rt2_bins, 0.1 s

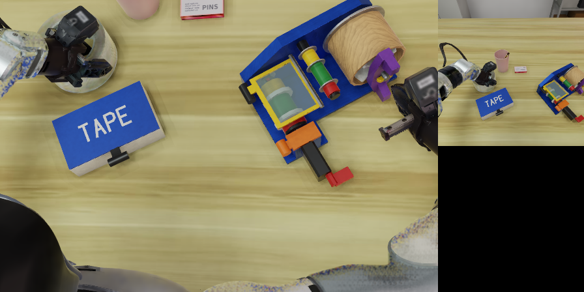R 330 -305 81, 74 43 -52, -50 86 0, 0. L 396 122 48, 37 -33 -87, 66 75 0, 39. Camera 1 -204 877, 30 15 -94, 6 -99 -14

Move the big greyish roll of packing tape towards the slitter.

0 128 128 128 128 128 128 255 128 128 128 128 128 128 134
